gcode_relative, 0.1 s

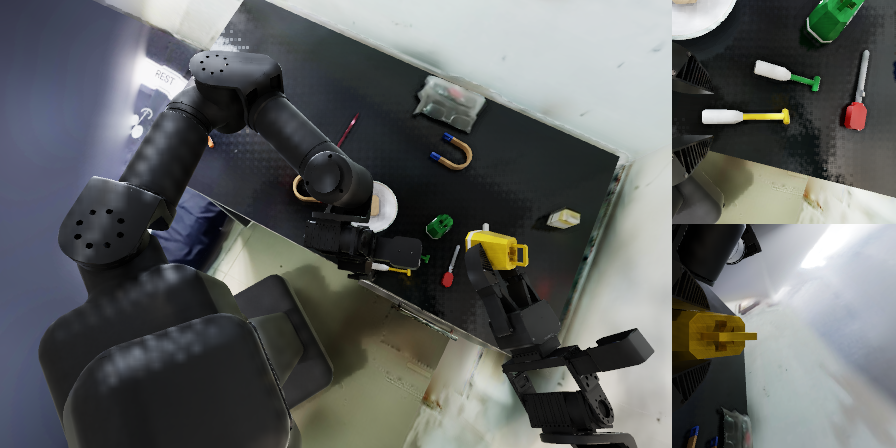R 464 -28 284, 16 98 -11, 85 -19 -50, 40. L 338 50 52, 26 -23 -94, -66 -75 0, 36. Camera 228 19 808, 11 19 -98, 87 -49 0

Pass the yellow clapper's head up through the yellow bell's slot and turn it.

T1 G91 G1 X0.0 Y0.0 Z0.0 A0.0 B0.0 C0.0 S0.0
T2 G91 G1 X0.8 Y-1.7 Z-5.2 A-0.2 B0.0 C0.0 S37.1
